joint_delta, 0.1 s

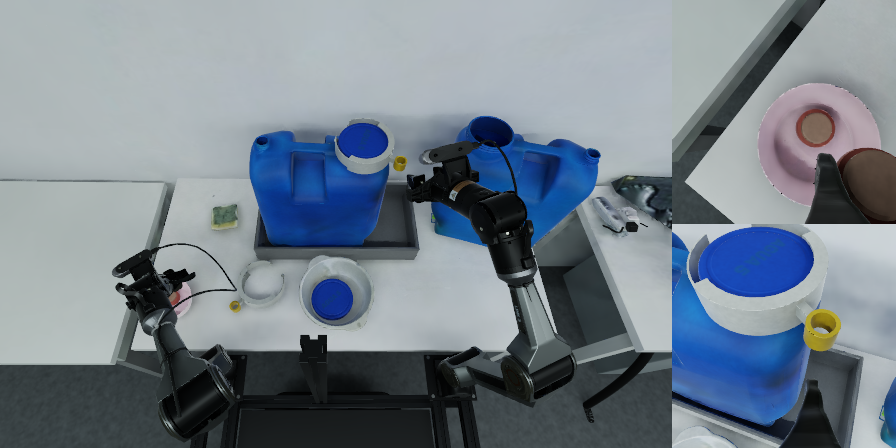R joints 22 73 -99 -4 64 1, 324 -173 426, 77 27 -58, 34 -94 0, 54. L joints 37 58 -36 0 44 0, 187 446 138, 37 32 -87, 61 -79 -3, 42. Camera -129 21 996, 51 -2 -86, 0 -100 2

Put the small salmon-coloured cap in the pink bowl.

R500500500500500500501 L531580583492363515488
